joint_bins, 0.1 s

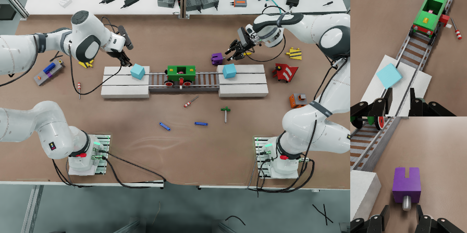R joints -26 49 38 -104 25 137 -117, 598 -295 47, -13 69 -71, 98 18 -1, 47. L joints -60 -25 34 -151 5 143 32, 397 280 264, 13 -28 -95, -90 -43 0, 31. Camera -248 14 1157, 36 2 -93, 1 -100 -2

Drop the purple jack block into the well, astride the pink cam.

129 129 128 128 128 129 128 135 128 128 128 128 128 128 128 88
